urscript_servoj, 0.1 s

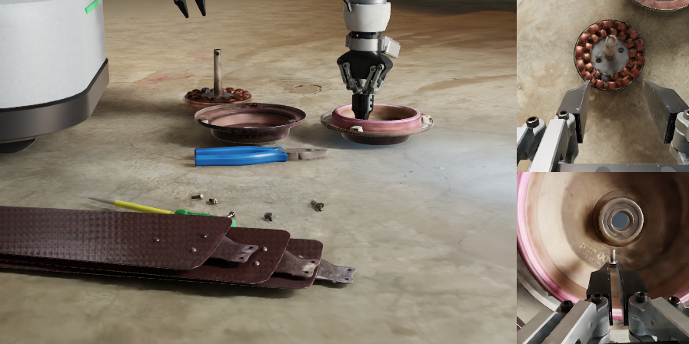R joints 7 85 -113 44 103 -35 -11, 499 -115 33, 0 1 -100, 75 -66 -1, 7. L joints 10 -20 90 -128 -65 20 -32, 217 157 196, 30 -30 -90, -70 -71 0, 45. Camera 228 -1454 363, 7 95 -29, 100 -7 0
servoj([0.1153, 1.4758, -1.9808, 0.7751, 1.7911, -0.6107, -0.1929]) # right
rq_move(238) # right
servoj([0.1709, -0.3438, 1.5696, -2.2382, -1.1382, 0.3516, -0.5644]) # left
rq_move(141) # left

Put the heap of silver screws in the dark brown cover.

servoj([0.1153, 1.4765, -1.9817, 0.7777, 1.7952, -0.6098, -0.1855]) # right
rq_move(205) # right
rq_move(139) # left
